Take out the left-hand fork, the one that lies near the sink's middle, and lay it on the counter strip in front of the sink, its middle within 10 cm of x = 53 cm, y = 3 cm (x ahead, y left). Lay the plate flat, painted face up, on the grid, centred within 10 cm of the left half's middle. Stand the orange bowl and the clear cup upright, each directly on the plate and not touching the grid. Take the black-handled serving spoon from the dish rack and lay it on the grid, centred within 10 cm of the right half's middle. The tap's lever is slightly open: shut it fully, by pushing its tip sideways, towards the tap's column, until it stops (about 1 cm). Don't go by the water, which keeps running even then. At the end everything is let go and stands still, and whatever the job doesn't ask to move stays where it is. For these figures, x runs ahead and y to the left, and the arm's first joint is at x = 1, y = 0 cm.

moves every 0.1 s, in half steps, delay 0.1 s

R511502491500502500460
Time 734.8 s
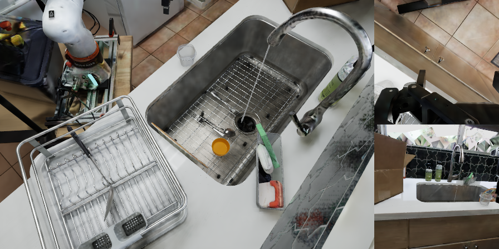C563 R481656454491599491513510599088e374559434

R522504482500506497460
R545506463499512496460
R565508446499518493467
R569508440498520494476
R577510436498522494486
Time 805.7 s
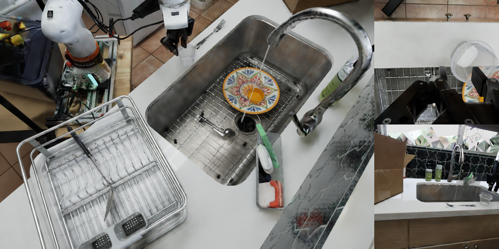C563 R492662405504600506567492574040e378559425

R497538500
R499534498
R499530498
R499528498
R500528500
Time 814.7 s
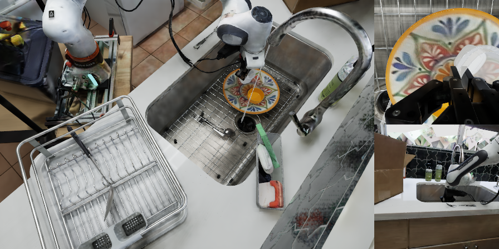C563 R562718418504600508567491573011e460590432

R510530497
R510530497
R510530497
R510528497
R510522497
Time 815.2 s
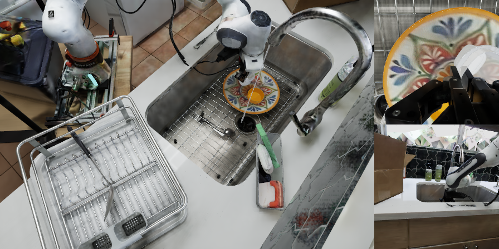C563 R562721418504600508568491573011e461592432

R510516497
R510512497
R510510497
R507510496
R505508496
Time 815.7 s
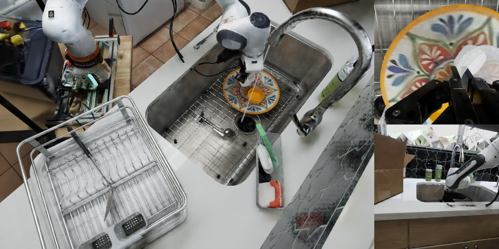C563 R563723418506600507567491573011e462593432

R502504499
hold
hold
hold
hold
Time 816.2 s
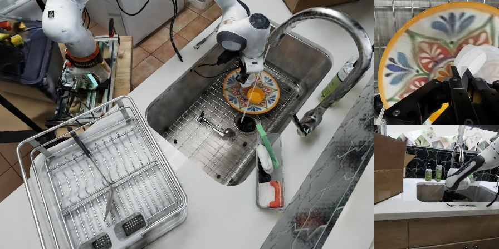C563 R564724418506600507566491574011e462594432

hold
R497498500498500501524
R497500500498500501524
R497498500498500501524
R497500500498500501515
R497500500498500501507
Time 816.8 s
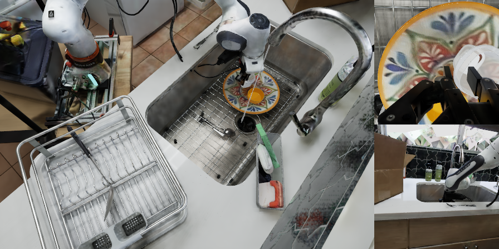C563 R564723418506600507566491574032e462594432

hold
hold
R497498497
R497500497
R497500497
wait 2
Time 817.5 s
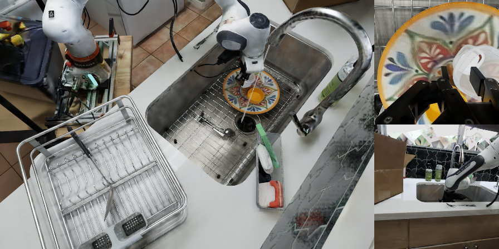C563 R564723418506600506566491575035e462594432

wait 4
R498484501
R500468500
R494434499
R487406500
R453382497
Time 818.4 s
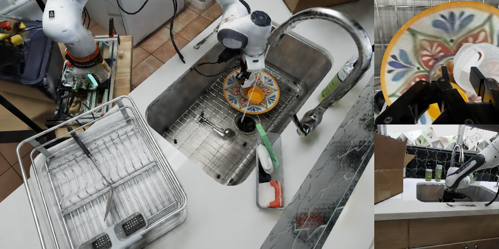C563 R564719417506600505566492575035e459590432

R418372493
R385372489
R364372486
R388408494
R386412488
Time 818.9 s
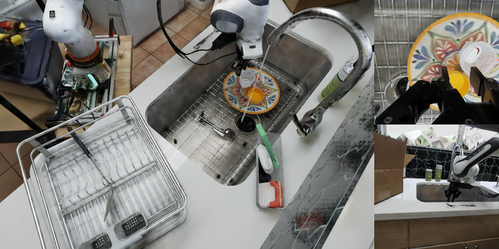C563 R552697413505600505567493574035e446576431

R384412479
R379406458503502500500
R376398445
R379396429502502499500
R382400421
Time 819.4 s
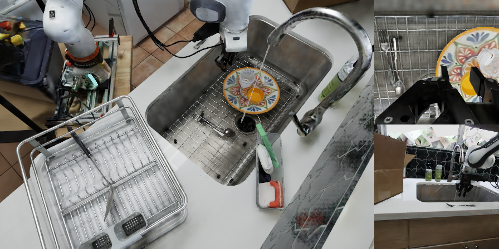C563 R536683405504600504568494573035e430565429

R386404416502500499500
R390408415
R394410416503498497500
R398412415502498496500
R398412415
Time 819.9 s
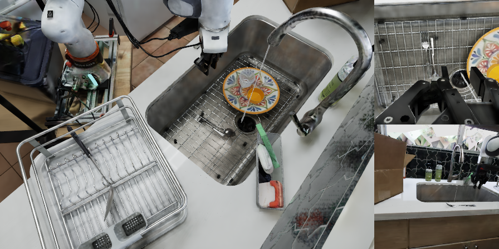C563 R515665385502600504572496570035e409559424

R401414416500496497500
R412426425
R423438436500496497500
R433448444
R452464462499494496500
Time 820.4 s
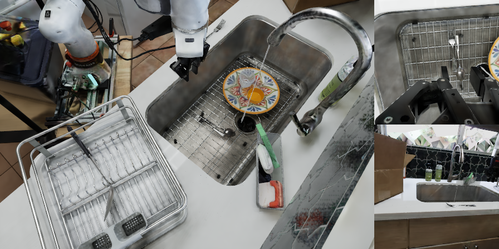C563 R499652369501600503573497568035e395557423

R455466459499494496500
R452466454499494496500
R443464444
R453468453500494497500
R452466452
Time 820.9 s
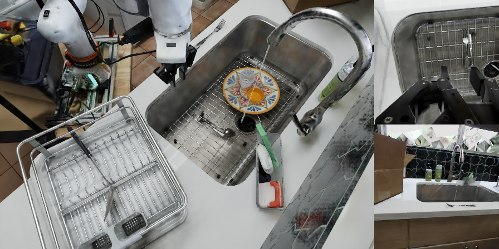C563 R490648360501600503574497567035e390557422

R451466447499496498500
R446464438
R458468449497494497500
R455470446499494496500
R451472444499494496500
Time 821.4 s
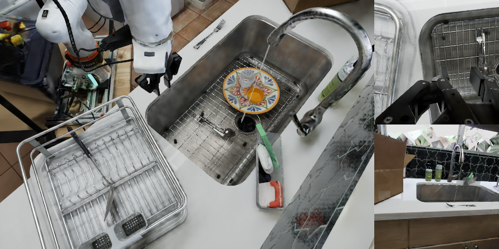C563 R480644350500600503575498566035e386558422

R445474437497494497500
R457476448497494497500
R455478446497494497500
R453480443499494498500
R443482435499494498500
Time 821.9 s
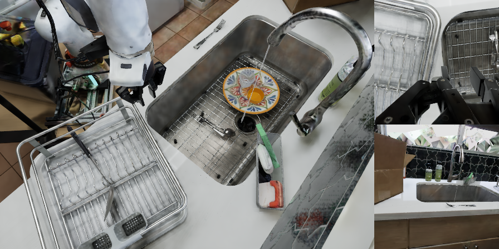C563 R470642340500600502576498565035e384558422

R455482446499494498500
R454486442497494497500
R453488437496494498500
R447490430497494500500
R457490439497494500500
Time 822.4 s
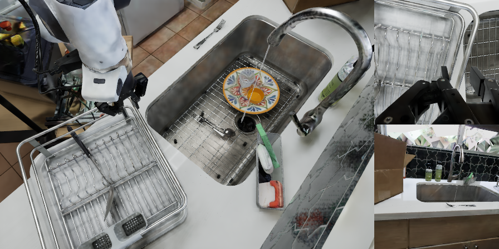C563 R457641329501600502576498564035e383558421

R458492436497494500500
R454492432497494500500
R447492424497494500500
R459492435497494500500
R461500434497494500500
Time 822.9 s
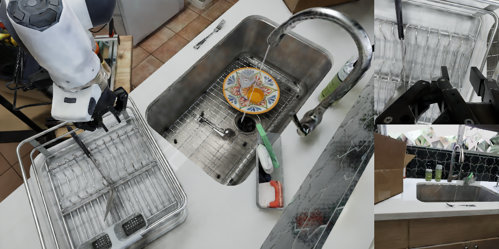C563 R447641320500600502577499564035e384558420

R461508434497494500500
R456514425
R470512436497496497500
R481524440496496495500
R492532447495496494500
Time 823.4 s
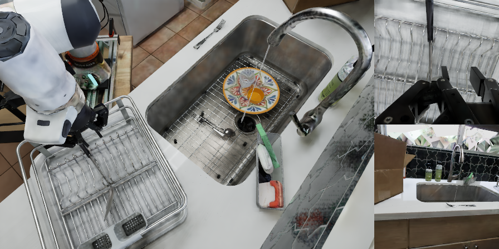C563 R436644310498600502577500563035e388558417

R495536450495494494500
R496536454495494494500
R498532460495494494500
R502526465495494494500
R507522471495494494500
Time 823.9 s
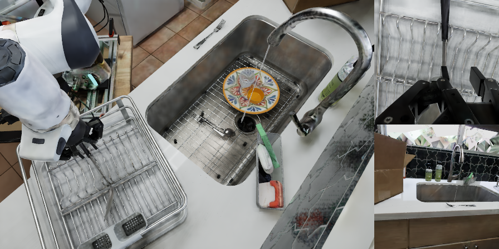C563 R432651305497600502578501563035e394558415

R508520475494494492500
R509518477495494491500
R511520478495494491500
R509520480495494491500
R509516480495494491500
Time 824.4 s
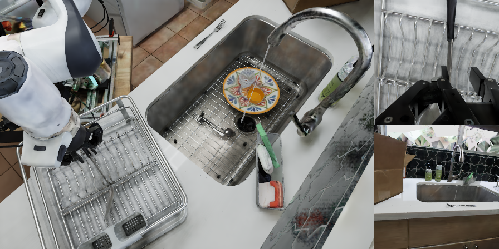C563 R431654304496600502577501563035e396559413

R510510481495494491500
R512506483495494491500
R514502483494494492500
R514502483494494492500
R511502488495496494500
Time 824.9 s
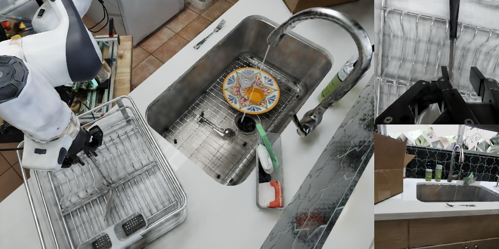C563 R432655303498600501577501564035e397559413

R508502494
R506502498
R506500501
hold
hold
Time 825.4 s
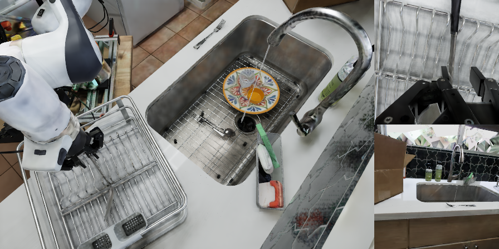C563 R433656302500600500576500565035e398559413

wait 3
R497512500
R496524501
R494542502500498500500
R493556501
R494546499
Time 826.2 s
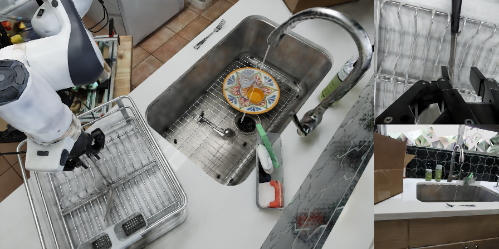C563 R433660302500600499576500565035e399559413

R494544499
R496538498
R496530498
R496528498
R497524497
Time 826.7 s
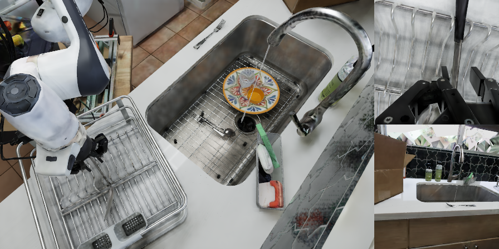C563 R432667302500600500576500566035e402560411

R497522497
R497518497
R499518498
R500518497
R500518497
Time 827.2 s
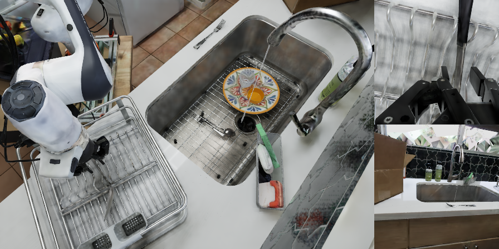C563 R432671302500600500576500565035e404560410

R500514497
R500508497
hold
hold
hold
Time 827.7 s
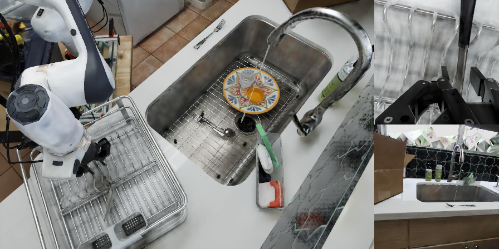C563 R432673302500600500576501566035e405560410

R499498498500498500465
R499498498500498500465
R499498498500498500468
R499498498500500500477
R499498498500500500487
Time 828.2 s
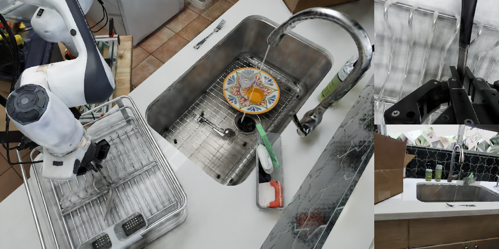C563 R432673302500600500575500566005e405560410

R499498498500500500495
hold
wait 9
R503492497497500497496
R506484495494500492496
R511464491482500484496
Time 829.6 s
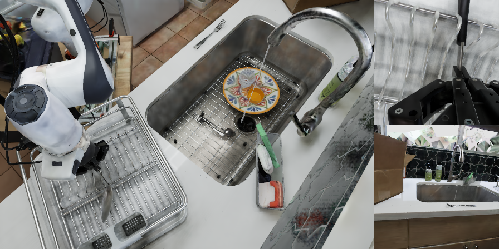C563 R432673301500600499575501566004e403560410

R514446488473500473496
R516432492465500467497
R514424498462500464497
R520422499465500464497
R526422497468500464497
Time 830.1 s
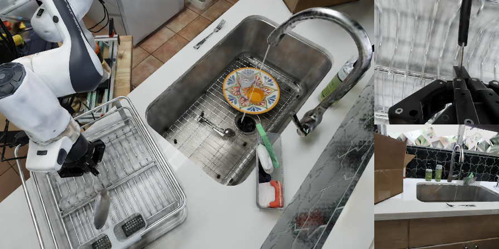C563 R434664296514597482575502566003e395559414

R535426486474500472497
R542432478481500480497
R543416480492498491497
R543396480500498500497
R539380481507500505497
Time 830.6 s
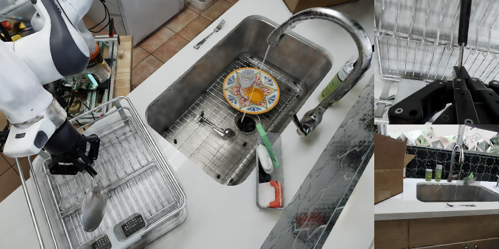C563 R439650291527591469575501566003e384558418

R532372482512502508497
R523396486510504509497
R514426488509504511497
R508462494506504511497
R506488498505506509497
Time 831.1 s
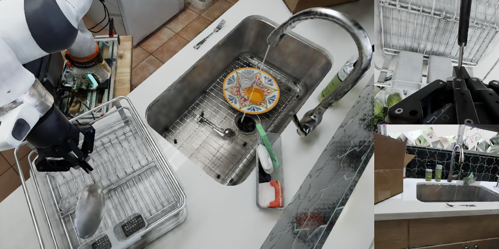C563 R444629288526593473573499568003e386558418

R504500502505506506497
R503504503504506505497
R504502505504504505497
R504498505503504503497
R503498503
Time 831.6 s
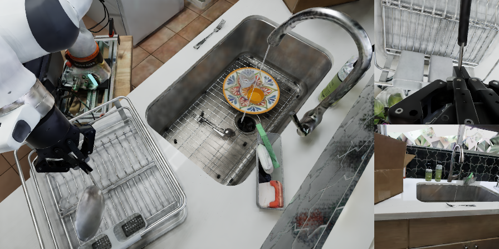C563 R444630287524594474574500567003e388558417

hold
hold
hold
hold
hold
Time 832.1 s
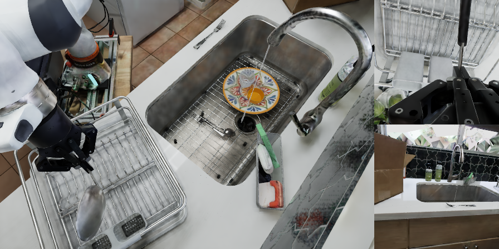C563 R444629288523594474575500566003e388558417

hold
hold
R512502511501500502497
R524502519504498502497
R546506537507498505497
R562508550509496508497
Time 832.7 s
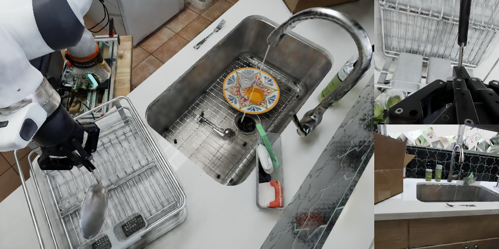C563 R447630290521595476575500567003e389558417

R569508555509496508497
R571508558509496508497
R569508557510496509497
R567510556509496511497
R550508539506496508497
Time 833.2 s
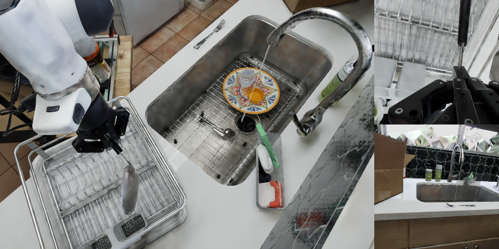C563 R459631300517597482573500569003e391558418

R550508539506496508497
R553510542508496509497
R562510550509496511497
R553508539508498509497
R556512539508498509497
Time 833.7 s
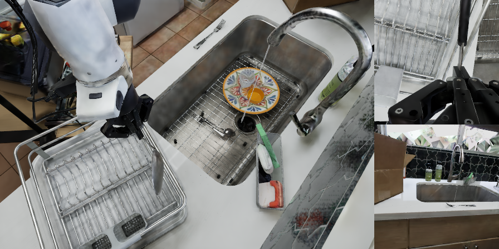C563 R471633310512598487570500571003e395558417

R557516541508498509497
R565520547509498511497
R555518538508498506497
R558524538508498506497
R559532539508498506497
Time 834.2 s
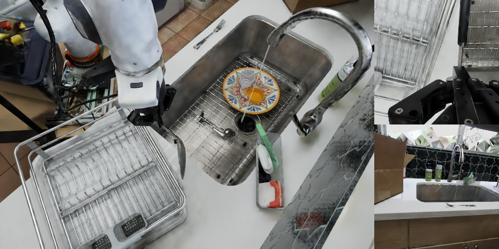C563 R481635318506599491569502572003e401558417

R568540547509498505497
R556534539508498504497
R556542536508498504497
R553550536507500505497
R559560539507500505497
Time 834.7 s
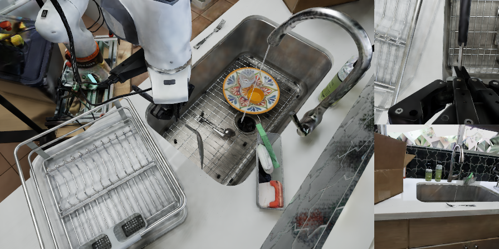C563 R492643327500600494567504574003e409560417

R548550530507500502497
R549558527504500502497
R548564523
R552576525502502499497
R542564519
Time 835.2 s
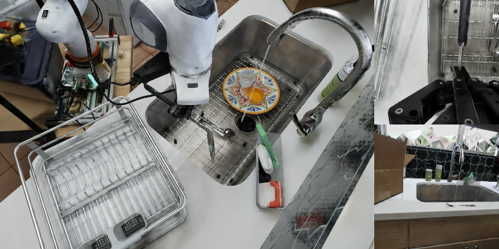C563 R499652332495600496566506575003e416561416

R537574519500502497497
R534582519499502496497
R534592522497502497497
R527576519
R527580519
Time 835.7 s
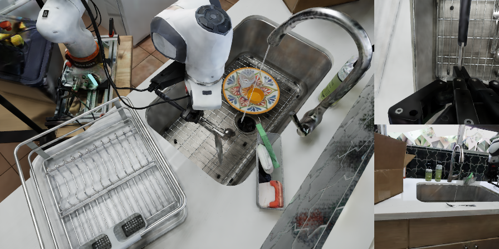C563 R505666336492599494566510575003e424564416

R528584518499502496497
R529592520
R523576518499502496497
R524580519497502497497
R525584518
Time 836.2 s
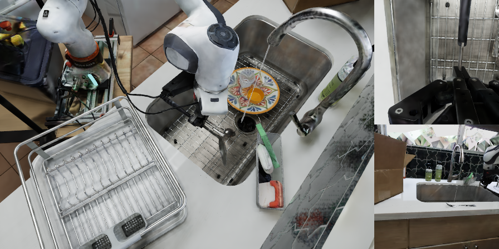C563 R510678339491599492565512575003e431567416

R528592521497502497497
R521576516
R520580515497502500497
R520584512493502501497
R523592512491502502497
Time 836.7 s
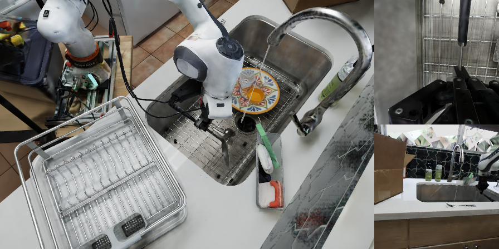C563 R514692342488599489565516575003e439572416

R518576509491502502497
R517580504489502506497
R516582500485502510497
R517590496481502511497
R516574494484500508497
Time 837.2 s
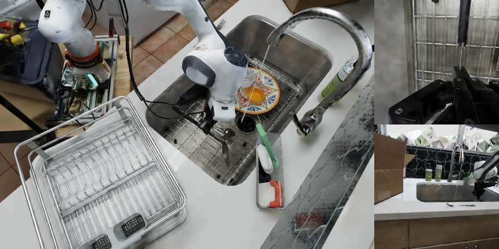C563 R517707346483597484564524573003e448579418

R516578492481500511497
R514576488481500511497
R514574486481500511497
R512564483482500510497
R507556481485500507497
